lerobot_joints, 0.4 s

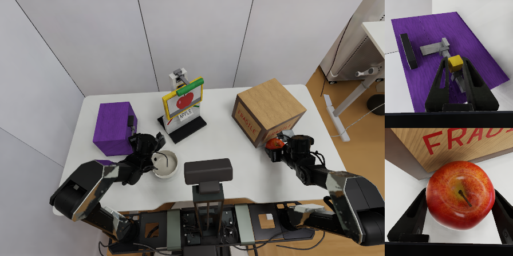R joints 3 77 -17 -16 4 -1, 269 -308 42, 71 8 -70, 12 -99 0, 77. L joints -32 94 -27 -32 48 64, 335 277 83, 84 34 -42, -40 -15 -91, 21. Camera -85 49 829, 52 -1 -86, -5 -100 -2
{"right_j1.pos": 3.0, "right_j2.pos": 76.9, "right_j3.pos": -17.2, "right_j4.pos": -15.8, "right_j5.pos": 4.0, "right_j6.pos": -1.3, "right_grip.pos": 79, "left_j1.pos": -32.4, "left_j2.pos": 93.9, "left_j3.pos": -26.8, "left_j4.pos": -32.0, "left_j5.pos": 48.2, "left_j6.pos": 63.6, "left_grip.pos": 21}

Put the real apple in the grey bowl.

{"right_j1.pos": 2.3, "right_j2.pos": 73.2, "right_j3.pos": -19.7, "right_j4.pos": -9.7, "right_j5.pos": 4.5, "right_j6.pos": -1.8, "right_grip.pos": 37, "left_j1.pos": -30.7, "left_j2.pos": 95.6, "left_j3.pos": -28.9, "left_j4.pos": -32.7, "left_j5.pos": 46.8, "left_j6.pos": 64.9, "left_grip.pos": 0}
